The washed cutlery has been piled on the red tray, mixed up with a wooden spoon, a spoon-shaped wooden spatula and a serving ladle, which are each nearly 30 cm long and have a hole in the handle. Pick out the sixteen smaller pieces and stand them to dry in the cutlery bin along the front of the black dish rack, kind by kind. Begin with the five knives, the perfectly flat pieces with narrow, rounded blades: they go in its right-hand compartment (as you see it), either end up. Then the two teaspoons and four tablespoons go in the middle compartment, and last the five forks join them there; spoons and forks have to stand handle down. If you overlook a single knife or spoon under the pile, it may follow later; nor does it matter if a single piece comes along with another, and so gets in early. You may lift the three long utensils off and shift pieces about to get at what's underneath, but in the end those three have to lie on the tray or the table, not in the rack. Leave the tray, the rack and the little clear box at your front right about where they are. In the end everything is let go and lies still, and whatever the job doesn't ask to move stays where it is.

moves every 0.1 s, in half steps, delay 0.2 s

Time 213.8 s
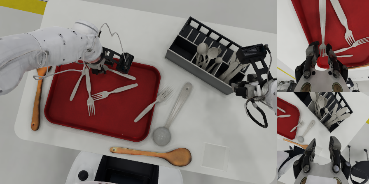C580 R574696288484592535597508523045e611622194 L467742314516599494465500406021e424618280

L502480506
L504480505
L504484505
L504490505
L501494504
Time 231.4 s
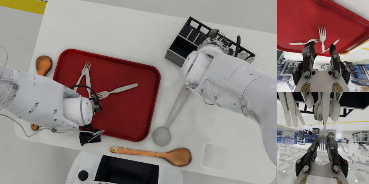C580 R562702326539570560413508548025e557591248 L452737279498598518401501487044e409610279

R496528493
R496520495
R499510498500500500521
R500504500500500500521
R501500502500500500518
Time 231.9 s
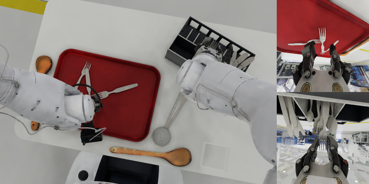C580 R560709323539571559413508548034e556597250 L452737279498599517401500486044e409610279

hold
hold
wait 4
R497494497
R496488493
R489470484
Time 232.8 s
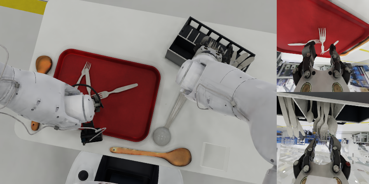C580 R560709323539571559413508548044e556596249 L452737279498599517401500486044e409610279

R486456479
R488466487
R491470490
R492468488
R490466488
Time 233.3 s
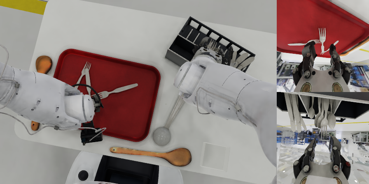C580 R558701319539571559413508548044e557589247 L452737279498599517401500486044e409610279

R493472491e514480490
R493478491e512486492
R494484495
R494486495
R496486495
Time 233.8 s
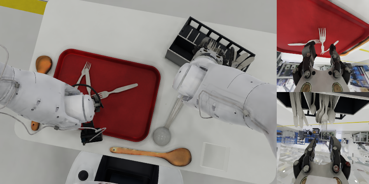C580 R556696317539571559413508548044e559585246 L452737279498599517401500486044e409610279

R496484495
R496484495
R496486495
R497492497
R500496500
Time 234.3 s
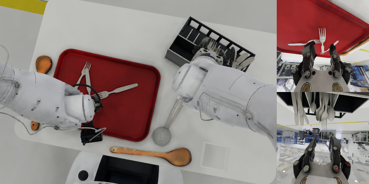C580 R556693316539571559413508548044e559583244 L452737279498599517401500486044e409611279

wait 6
R503500489498500501500 L500510500
R506502477497500503500 L500518500
R515504458491500507500 L499536498
R523504443488502508500 L499548498
R527504436488502508500 L497550497
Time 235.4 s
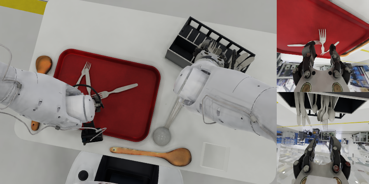C580 R557693310536574556412507548044e562580242 L453742279498599517401500486044e411614279

R524504437488500508500 L498544499
R527506434486502508500 L498532499
R527504434486502510500 L498522499
R527504434486500510500 L498512501
R527504434488500508500 L498508501
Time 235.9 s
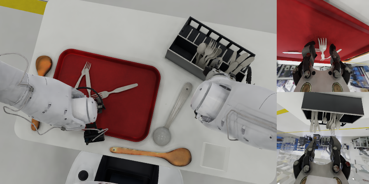C580 R562694295531583547412506548044e569574235 L452750278498599517401500486044e413620279

R527504434488502508500 L500504500502500499460
R524504433486502508500 L500502500502500499460
R525504437486502508500 L493502498501500502468
R526504438488502508500e536488458 L493502498499500502478
R522502452491502507500e530492466 L488496495494500502478
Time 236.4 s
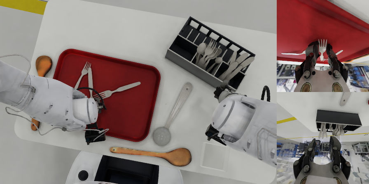C580 R569696277524590536412505547044e577569226 L453751279498598518401501487023e413620279

R515502465493502506500 L484488494492500500478
R508500483 L472470498483500499490
R505500494 L466456499476500496490
L476468509487498498490
L479474508493500498490
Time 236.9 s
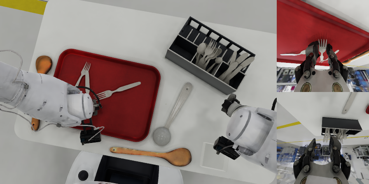C580 R571696271521592532412504548044e581568222 L448746276499600504401500487023e410616279

L480472497491500496490
L478470502491498498490
L482474503493500498490
L487482504
L490484503
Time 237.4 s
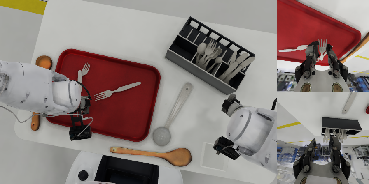C580 R571696271521592532412504548044e581568222 L443740276500600496401500487023e404608278

L496484499498500501490
L496484499
L494484502e484490494
L492486500
L498488501
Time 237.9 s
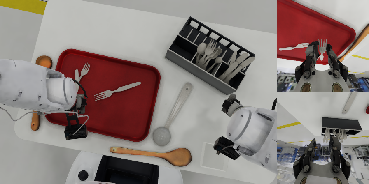C580 R571696271521592532412504548044e581568222 L440736276500600495401499487023e402604277

L501492502
L501496502
hold
hold
L512492505499496496490
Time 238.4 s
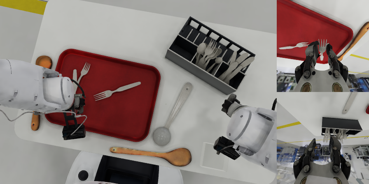C580 R571696271521592532412504548044e581568222 L440735276500600494401500486023e400603277

L521488508496492493490
L543480519492484488490
L557474525491478484490
L567470531491476482490
L565470529491476482490
L565472529491476482490
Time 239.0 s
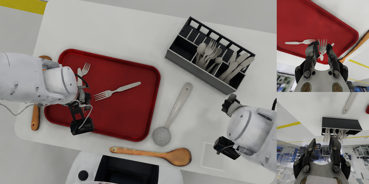C580 R571696271521592532412504548044e581568222 L451730279512599487404508472023e399603276

L563472525489474482490
L566472527489474482490
L564472527489476484490
L563472525489476484490
L565470525491476482490
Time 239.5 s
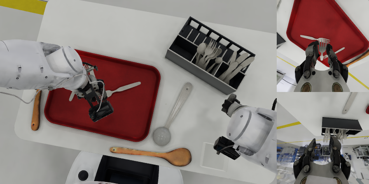C580 R571696271521592532412504548044e581568222 L467723285530594482415518450023e399604276

L565472525491476482490
L565472525489476482490
L565472525489478482490
L565470525489476482490e502524501
L565470525489476482490e502526499
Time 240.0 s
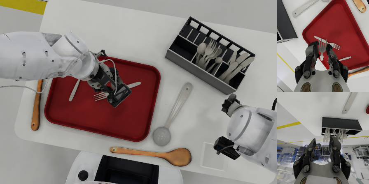C580 R571696271521592532412504548044e581568222 L485715292549585482433524430023e401608277

L565472523489476482490
L563472525489476484490
L565472523489476484490
L565472525489476482490
L563472524489476482490
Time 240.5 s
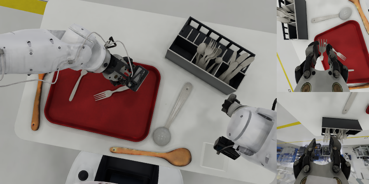C580 R571696271521592532412504548044e581568222 L499708297563576485451524416023e403612277

L563472524489476482490
L565470523489476482490
L565472523489476484490
L565472523489476484490
L565472523489478482490e518532499
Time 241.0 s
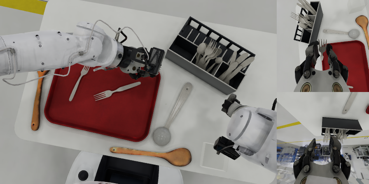C580 R571696271521592532412504548044e581568222 L515701303576564493475520405023e407617278

L563472524489478482490e518534497
L563472524489474482490
L564470521489476482490
L566470519487478483490
L565472523487476483490
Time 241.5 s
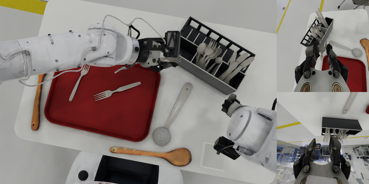C580 R571696271521592532412504548044e581568222 L532692310586550506500512401023e413624278

L563472524489476482490
L562472522489476482490
L564474521487476483490
L564478521487476483490
L564484521489476482490
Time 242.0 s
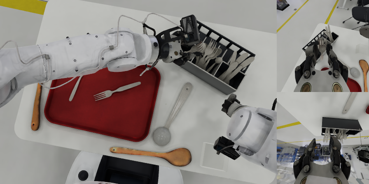C580 R571696271521592532412504548044e581568222 L548685316590538521523500403023e423630276

L562490522487476483490
L549508513490482486490
L534524509493486490490
L511550501494492495490
L498566494
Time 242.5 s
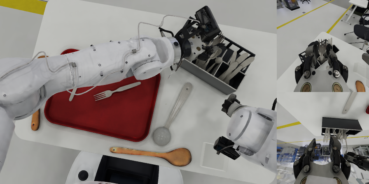C580 R571696271521592532412504548044e581568222 L560686320590530532537489408023e433637273

L490574493
L491572490
L491560492e512534476
L493550491e512530478
L497532497
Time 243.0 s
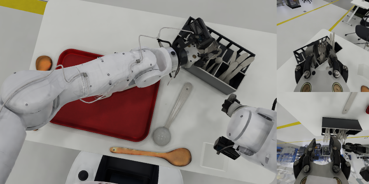C580 R571696271521592532412504548044e581568222 L558701318590530533537489408023e438644268

L499522496
L499510498500498500523
L499506498500500500523
L501500498500500500519
hold
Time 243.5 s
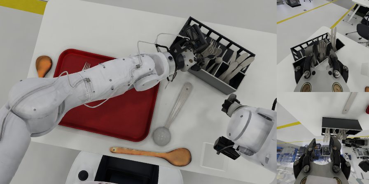C580 R571696271521592532412504548044e581568222 L558706318590530533538488408041e439647266

hold
hold
hold
L491496496
L483490492
L463466488
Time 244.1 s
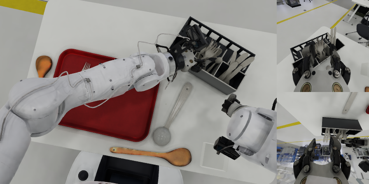C580 R571696271521592532412504548044e581568222 L557706317589530533538488408044e436647267

L449444483
L454442484
L468452484
L485472490
L496488499
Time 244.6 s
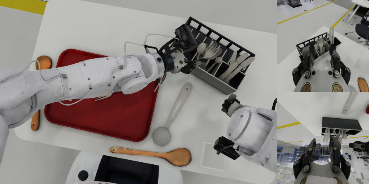C580 R571696271521592532412504548044e581568222 L547696314589530534538488408044e423644270

L501496502
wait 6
L487504499497498503500
L477510500495498506500
L456518500493496510500
L442526500488494516500
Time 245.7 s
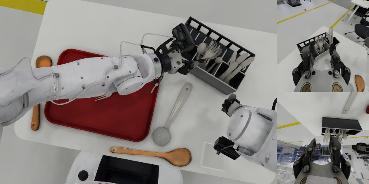C580 R571696271521592532412504548044e581568222 L544696314589532534539487409044e418642271

L433528498486492517500
L433526498488492516500
L432528497488494516500
L432528497486494517500
L431528499486492517500
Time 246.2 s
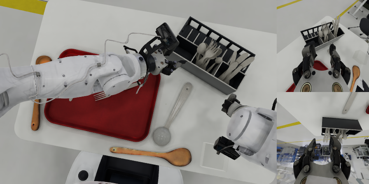C580 R571696271521592532412504548044e581568222 L527704313579550534548482414044e407638271

L433526498488492516500
L433526498488492516500
L433528498486494517500e464496490
L433528498486494517500e465498487
L433528498487492514500
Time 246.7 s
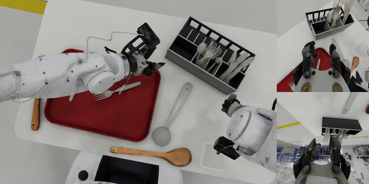C580 R571696271521592532412504548044e581568222 L511710313570564532556480419044e399635270

L433528498487492514500
L430530497486492517500
L431528499487492518500
L431526499486492517500
L432528501488492516500
